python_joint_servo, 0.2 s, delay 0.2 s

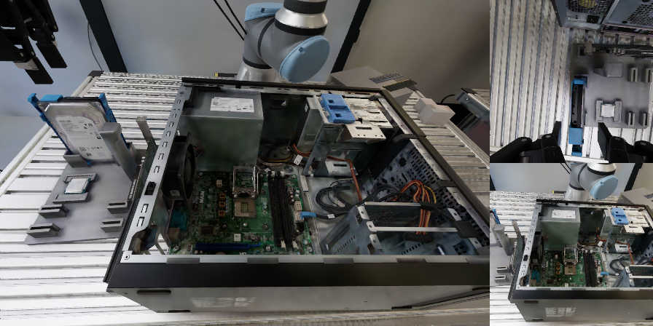R joints 25 -89 106 -107 -89 21, -379 -330 214, 0 2 -100, 6 -100 -2, 46. Camera -107 -668 385, 9 65 -75, 100 -5 7
arm.servo_j([0.439, -1.556, 1.845, -1.859, -1.555, 0.370])
arm.gripper.move(0.046)

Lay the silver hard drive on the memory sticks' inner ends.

arm.servo_j([0.440, -1.537, 1.886, -1.917, -1.555, 0.370])
arm.gripper.move(0.045)
